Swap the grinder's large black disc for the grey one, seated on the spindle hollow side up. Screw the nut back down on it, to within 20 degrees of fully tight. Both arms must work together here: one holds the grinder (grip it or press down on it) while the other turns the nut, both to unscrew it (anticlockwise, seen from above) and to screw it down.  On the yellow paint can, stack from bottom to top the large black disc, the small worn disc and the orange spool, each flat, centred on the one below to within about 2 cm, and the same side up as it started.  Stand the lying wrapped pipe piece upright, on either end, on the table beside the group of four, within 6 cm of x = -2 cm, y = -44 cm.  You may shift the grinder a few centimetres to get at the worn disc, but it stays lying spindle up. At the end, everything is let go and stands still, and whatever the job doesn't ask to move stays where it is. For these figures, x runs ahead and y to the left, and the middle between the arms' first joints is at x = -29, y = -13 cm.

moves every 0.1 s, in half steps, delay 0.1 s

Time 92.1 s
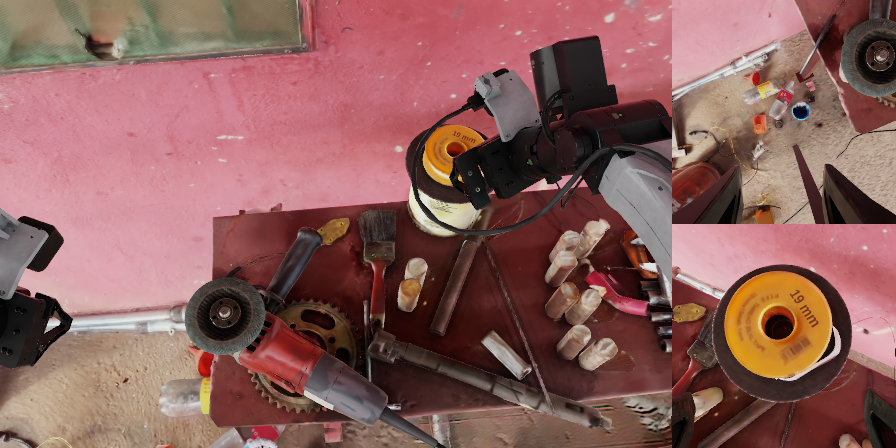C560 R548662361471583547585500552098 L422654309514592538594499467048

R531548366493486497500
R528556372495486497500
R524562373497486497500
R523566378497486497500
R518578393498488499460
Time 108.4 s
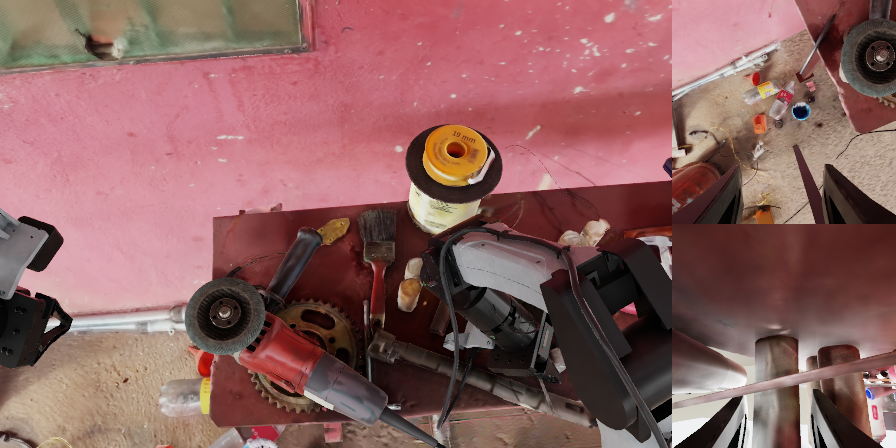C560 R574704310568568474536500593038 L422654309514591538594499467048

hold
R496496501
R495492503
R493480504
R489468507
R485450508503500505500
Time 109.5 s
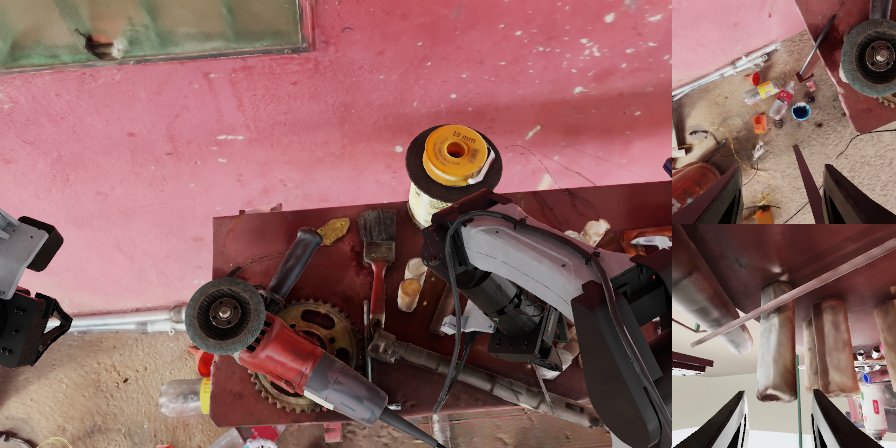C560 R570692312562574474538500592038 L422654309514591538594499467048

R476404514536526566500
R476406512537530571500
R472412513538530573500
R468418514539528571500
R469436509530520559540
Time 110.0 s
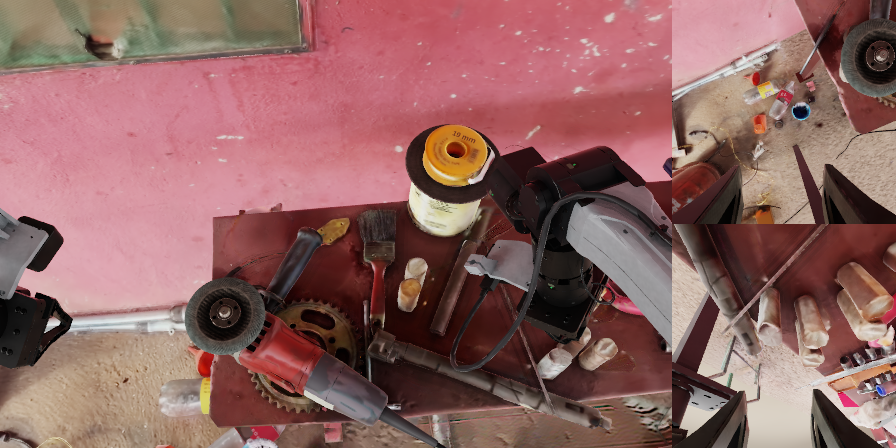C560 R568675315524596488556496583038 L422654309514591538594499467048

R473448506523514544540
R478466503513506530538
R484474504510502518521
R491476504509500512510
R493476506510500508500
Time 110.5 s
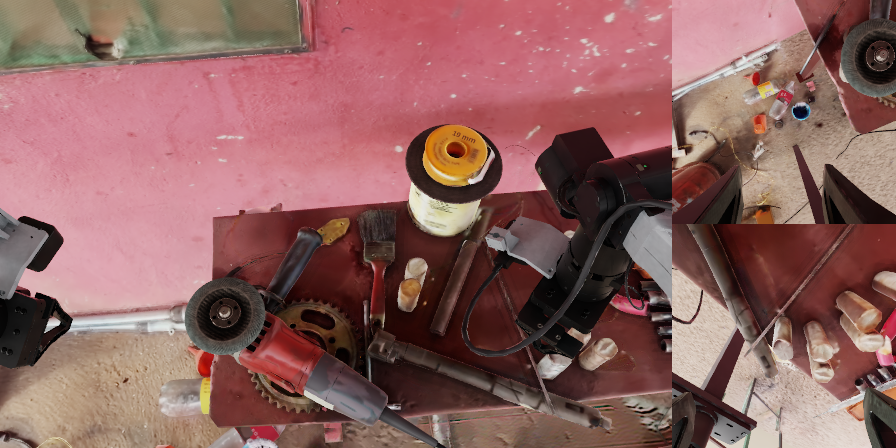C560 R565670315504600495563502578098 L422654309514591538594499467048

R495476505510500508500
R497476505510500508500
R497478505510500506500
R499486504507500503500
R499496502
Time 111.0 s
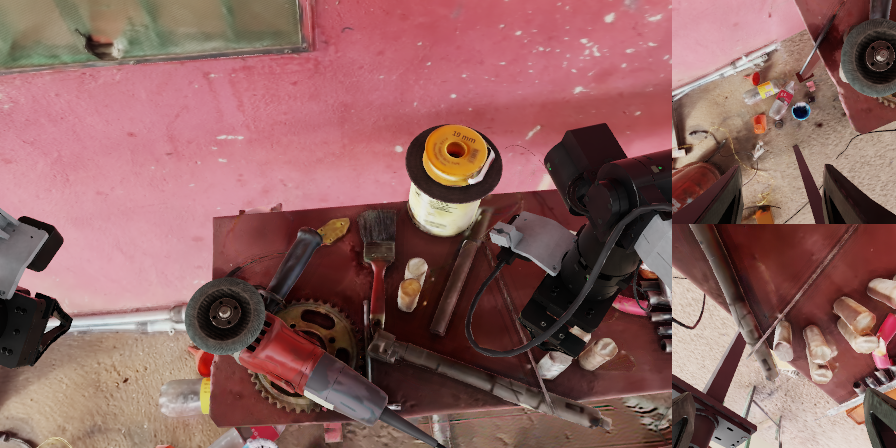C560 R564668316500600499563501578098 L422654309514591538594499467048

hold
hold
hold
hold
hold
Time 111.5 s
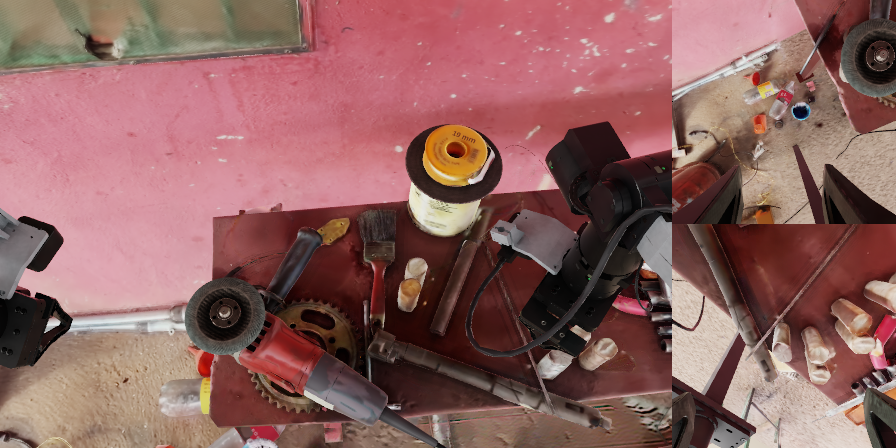C560 R564667316500600499563500578098 L422654309514591538594499467048

hold
hold
hold
hold
hold
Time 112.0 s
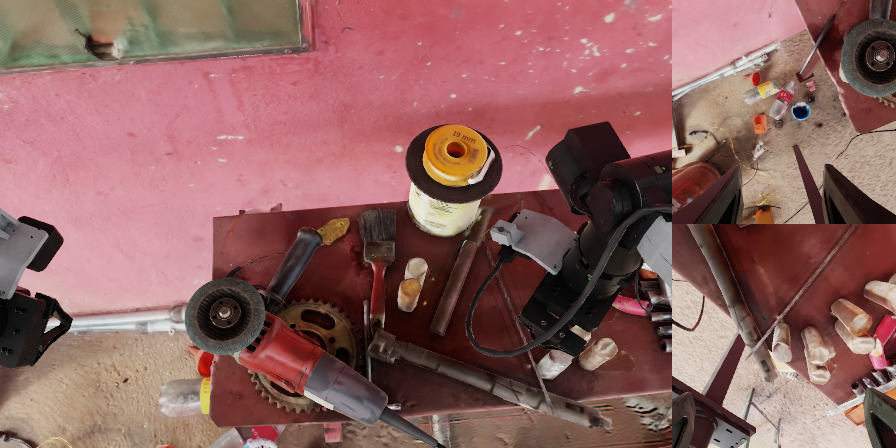C560 R564667316500600499563500578098 L422654309514591538594499467048

hold
hold
hold
hold
hold
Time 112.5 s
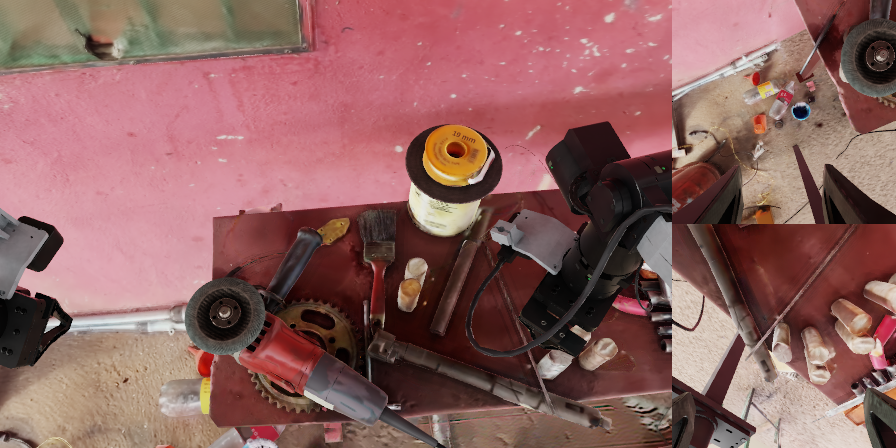C560 R564667316500600499563500578098 L422654309514591538594499467048

done
